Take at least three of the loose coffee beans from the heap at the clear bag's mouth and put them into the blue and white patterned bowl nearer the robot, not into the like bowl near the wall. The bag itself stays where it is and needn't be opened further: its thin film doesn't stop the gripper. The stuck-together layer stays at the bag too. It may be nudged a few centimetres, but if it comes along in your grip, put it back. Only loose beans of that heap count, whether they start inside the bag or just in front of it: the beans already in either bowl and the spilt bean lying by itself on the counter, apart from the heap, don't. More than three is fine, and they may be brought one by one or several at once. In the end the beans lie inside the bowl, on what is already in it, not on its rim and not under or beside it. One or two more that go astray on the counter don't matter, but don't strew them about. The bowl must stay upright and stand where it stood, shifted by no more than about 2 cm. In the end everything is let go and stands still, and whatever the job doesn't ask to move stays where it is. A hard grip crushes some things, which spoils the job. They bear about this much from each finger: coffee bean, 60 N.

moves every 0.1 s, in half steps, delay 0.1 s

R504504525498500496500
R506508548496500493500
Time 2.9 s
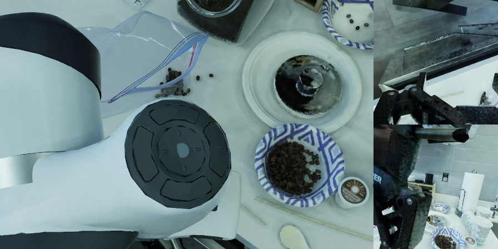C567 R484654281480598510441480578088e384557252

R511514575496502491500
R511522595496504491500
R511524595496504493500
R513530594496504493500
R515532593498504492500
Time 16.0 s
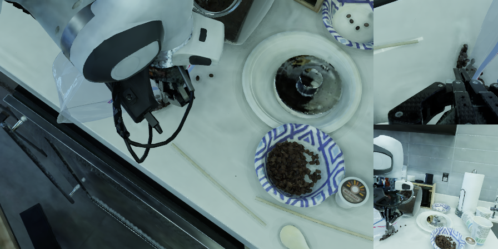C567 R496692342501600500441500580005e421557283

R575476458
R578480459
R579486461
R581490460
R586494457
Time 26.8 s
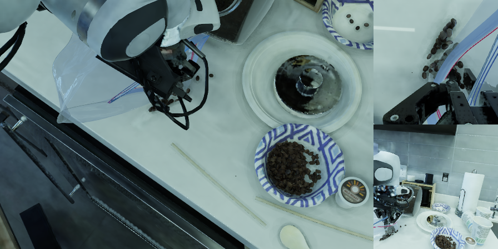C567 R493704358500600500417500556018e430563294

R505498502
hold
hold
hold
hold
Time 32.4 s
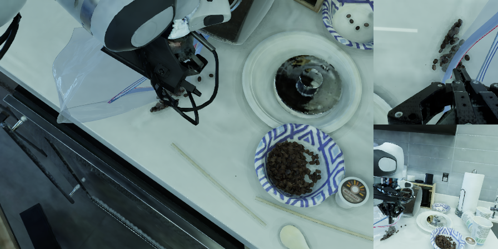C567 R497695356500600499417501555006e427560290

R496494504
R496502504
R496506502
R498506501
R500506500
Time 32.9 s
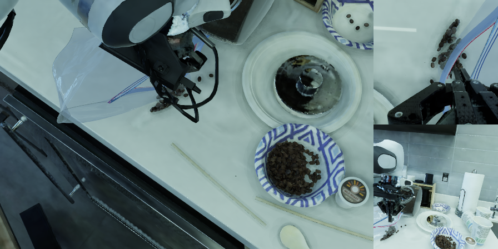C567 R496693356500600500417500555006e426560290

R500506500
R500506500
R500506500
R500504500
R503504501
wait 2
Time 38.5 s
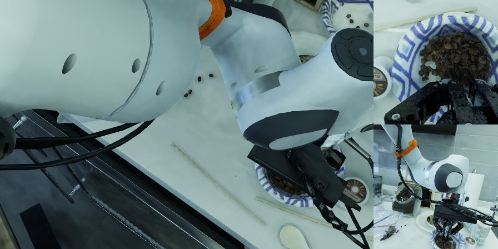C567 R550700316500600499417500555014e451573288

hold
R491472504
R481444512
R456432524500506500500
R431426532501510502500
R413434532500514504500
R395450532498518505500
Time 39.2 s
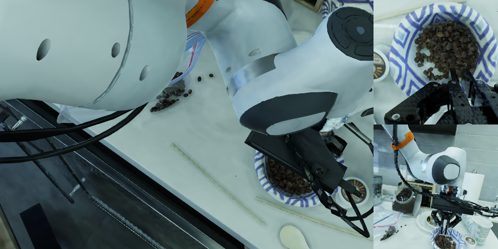C567 R547692321502600501418501557014e446569288

R386464532498520505500
R385474530496520504500
R385482530496520504500
R387488529496518502500
R393490527496518500500
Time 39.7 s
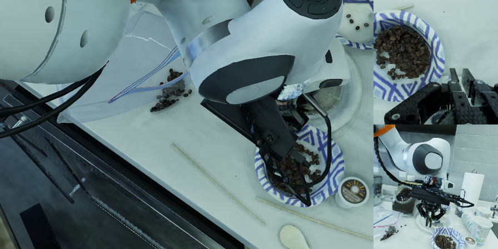C567 R531688331499600502424498565014e437564287

R395498527496518497500
R396502529496518497500
R400506527496518497500
R402512528496518497500
R404518527496520497500
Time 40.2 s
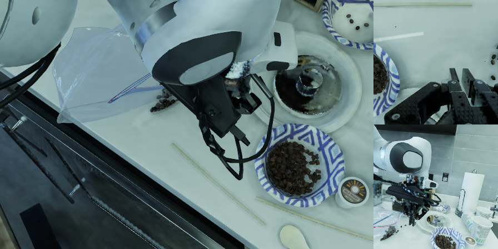C567 R515690339498600501430497572014e430561287

R415518522496518496500
R422524519496518496500
R433526513497518495500
R440524510498516496500
R458514501498512496500
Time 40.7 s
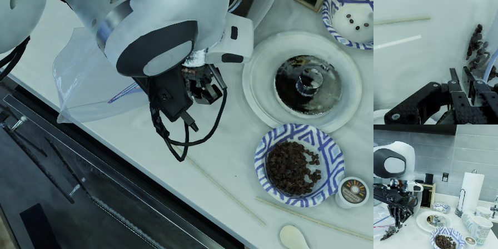C567 R502696346499600501438498578014e427560288

R467514496496508497500
R473516495496506497500
R476518496496504497500
R477520498
R479518499
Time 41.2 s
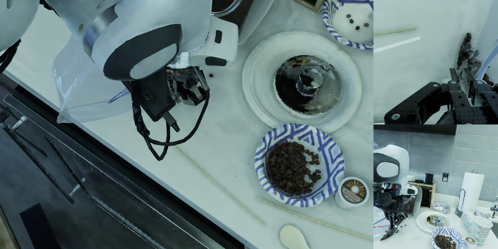C567 R498699347499600501440498580014e427560289

R483520497
R487520495
R488522495
R489518496
R489512496
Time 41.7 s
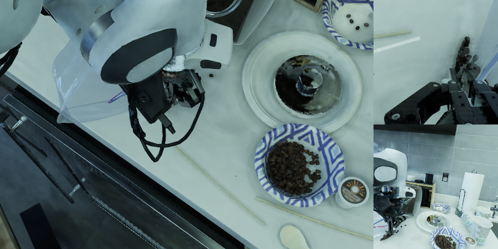C567 R497703347499600501440498580014e428561290

R489508496
R491504496
R491502496
R491502496
R493500495
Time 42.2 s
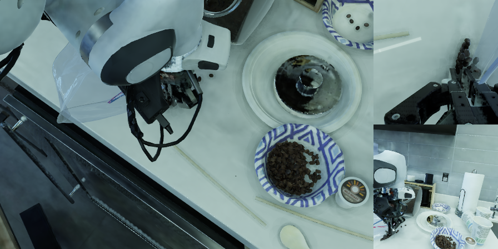C567 R496704347499600500440500580014e429561291

R497498495
R500496496
R502494495
R503494496
R501494497
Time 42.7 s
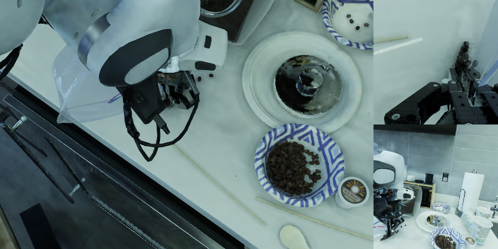C567 R496704347500600500441500581014e428561290

R499496498
hold
hold
hold
hold
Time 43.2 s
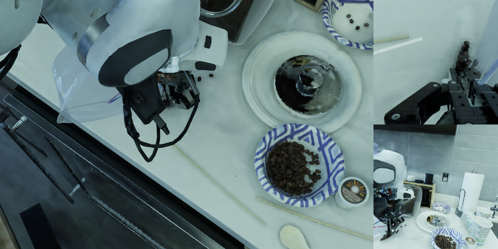C567 R496704347500600500441500581014e428561290

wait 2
R500504500
R500510500
R500514500
R500518500
R503522501
R504526504
R506528504
R507530505
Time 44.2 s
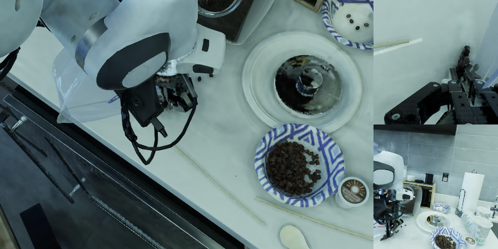C567 R495705346500600500441500581014e428561290

R500500500
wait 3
R500504500
R500506500
R500506500500500500486
R500506500500500500486
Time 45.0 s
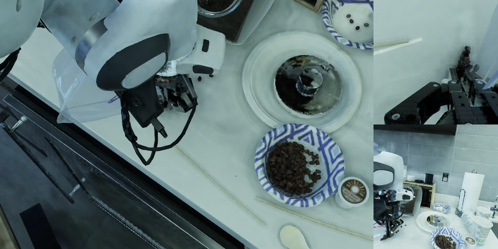C567 R495705346500600500441500581011e428561290

R500506500500500500489
R500506500500500500495
R500506500500500500495
R500506500500500500495
R500506500
R500506500
R500506500
R500504500
R500504500
R500504500
R500504500
R500504500
R500504500
R500504500
R500504500
R500504500
R500484500
R500462500
R513438494
R524414486
R521424483
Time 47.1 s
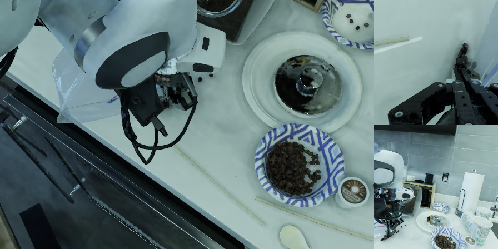C567 R496701346501600501441500581005e427560289

R518440487
R509464491
R502478495
R501486497
R501486497
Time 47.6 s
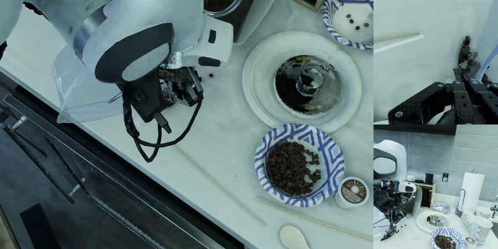C567 R498696344501600501442500581005e424558286

R504486498
R504486500
R504490500
R500496500
hold
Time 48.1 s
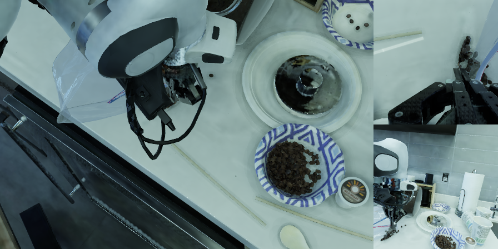C567 R498694344500600500441500581005e424558285

hold
hold
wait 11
R523490488
R544482476
R569474464
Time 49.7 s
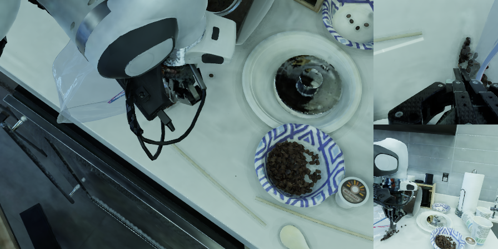C567 R499694343500600500441500581005e424558285

R583468456
R588468452
R590472453
R591480455
R592486456
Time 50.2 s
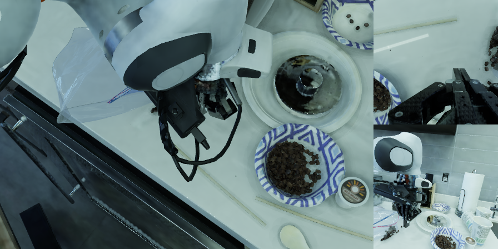C567 R514688333502600500441501581005e426558283

R573494471
R573498472
R577500471
R587500464
R573502471
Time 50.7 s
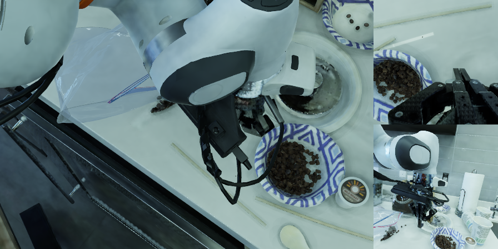C567 R527686326502600499441502580005e431561284

R576508469
R579512470
R588516465
R570514474
R570524474
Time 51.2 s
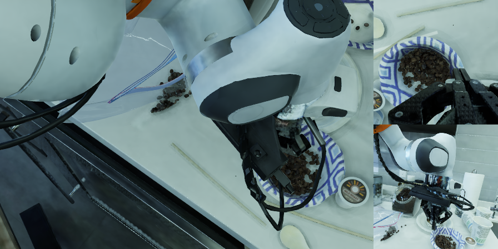C567 R539687318502600499441502581005e438564285

R565532479
R564534480
R551528486
R542532490
R534532497
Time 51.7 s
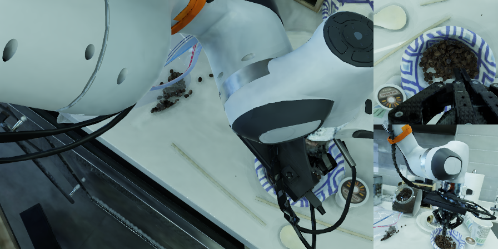C567 R548691313501600499441502581005e445568287

R529532499
R527530500
R526526498
R522526500
R521524503
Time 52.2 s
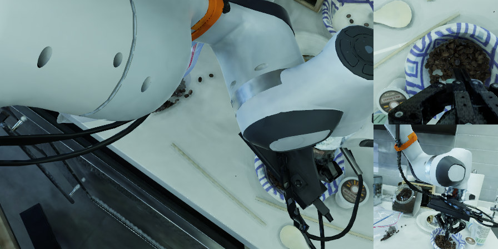C567 R550696312500600498441501580005e449571288

R520526504
R521526505
R521520505505500497514
R521516505505500497513
R519510506505500497512
